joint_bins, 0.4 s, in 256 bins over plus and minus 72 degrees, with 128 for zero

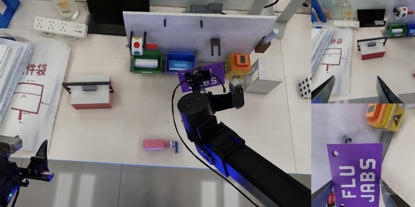R joints 40 99 62 4 41 92, 435 -101 154, 89 -11 -45, -46 -30 -84, 74. L joints 5 27 34 -35 9 5, 236 295 206, 86 -8 -50, -9 -100 1, 64. Camera 162 13 759, 31 1 -95, 5 -100 1

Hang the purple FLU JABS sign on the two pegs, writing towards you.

132 155 141 186 139 121 179 128 128 128 128 128 128 186
